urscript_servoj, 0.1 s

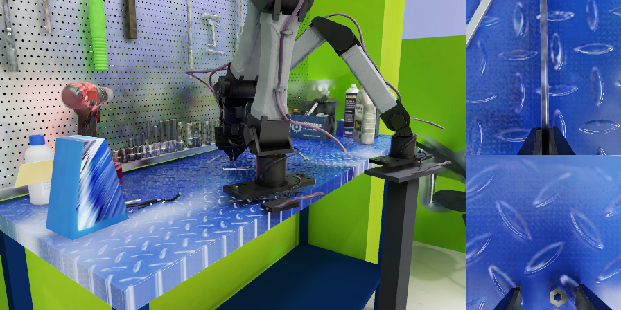R joints 34 125 85 -27 2 5, 412 41 14, 34 19 -92, 47 -88 -1, 32. L joints -10 78 23 -3 11 14, 276 149 30, 49 -28 -82, -46 -89 2, 4. Camera -555 672 241, 83 -52 -21, -53 -85 -1
servoj([0.5888, 2.1893, 1.4839, -0.4647, 0.0271, 0.0905]) # right
rq_move(164) # right
servoj([-0.1678, 1.3548, 0.4094, -0.0495, 0.1929, 0.2466]) # left
rq_move(243) # left

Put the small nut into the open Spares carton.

servoj([0.5883, 2.2068, 1.4773, -0.4506, 0.0452, 0.1007]) # right
rq_move(168) # right
servoj([-0.3319, 1.2978, 0.3430, 0.0553, -0.0230, -0.0350]) # left
rq_move(254) # left
